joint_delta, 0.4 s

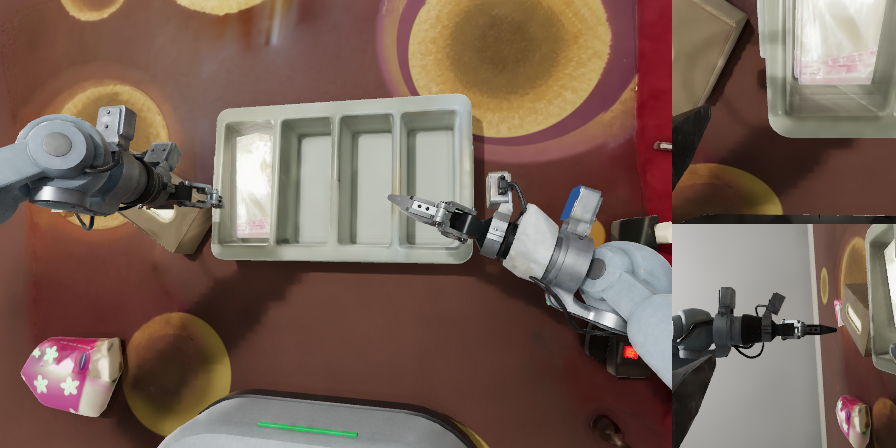R joints -32 28 -55 79 119 -24 -57, 380 -140 297, 34 94 -5, 0 -5 -100, 101. L joints -14 -42 83 -95 -148 32 -54, 391 218 194, -7 0 -100, 1 -100 0, 101. Camera 294 -199 901, 9 23 -97, 2 -97 -23

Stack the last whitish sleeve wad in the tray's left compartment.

done
